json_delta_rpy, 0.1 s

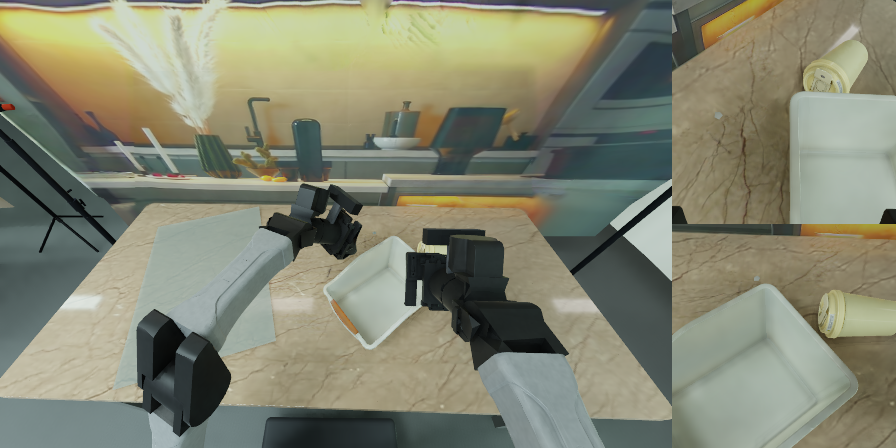R 343 -229 224, 75 -1 -66, -2 -100 0, 74. L 493 -67 182, 45 -67 -59, -80 -59 5, 35. Camera 79 -45 700, 70 2 -72, 1 -100 -1

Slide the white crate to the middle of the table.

{}
